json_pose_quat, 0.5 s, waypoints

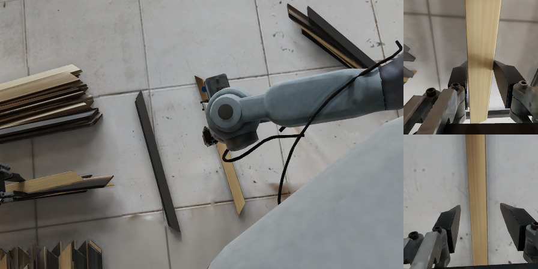R 300 -148 53, 8 -3 -100, -34 -94 0, 46. L 458 271 115, -11 -23 -97, 91 -41 0, 26. Camera 113 50 1188, 19 -14 -97, -60 -80 0
{"right": {"position": [0.300, -0.148, 0.053], "rotation": [0.009, 0.984, -0.171, 0.042], "gripper": 0.046}, "left": {"position": [0.458, 0.271, 0.115], "rotation": [0.070, 0.832, 0.539, -0.109], "gripper": 0.026}}

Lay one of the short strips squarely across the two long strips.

{"right": {"position": [0.301, -0.207, 0.118], "rotation": [0.006, 0.990, -0.131, 0.049]}, "left": {"position": [0.410, 0.198, 0.115], "rotation": [0.070, 0.827, 0.548, -0.108], "gripper": 0.000}}
